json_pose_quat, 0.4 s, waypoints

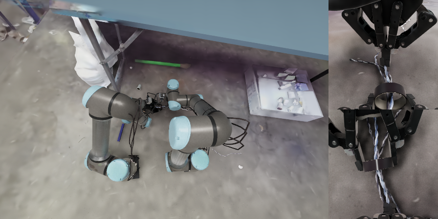R 462 -128 43, 0 0 -100, 99 -13 0, 2. L 455 -51 23, 3 -82 -57, -100 -4 0, 44. Camera -12 22 1068, 39 -9 -92, -12 -99 5
{"right": {"position": [0.462, -0.128, 0.043], "rotation": [0.001, 0.751, 0.661, 0.001], "gripper": 0.002}, "left": {"position": [0.455, -0.051, 0.023], "rotation": [0.320, 0.642, -0.612, 0.333], "gripper": 0.044}}

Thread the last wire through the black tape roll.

{"right": {"position": [0.460, -0.112, 0.042], "rotation": [0.001, 0.757, 0.653, 0.001], "gripper": 0.000}, "left": {"rotation": [0.321, 0.642, -0.612, 0.333], "gripper": 0.005}}
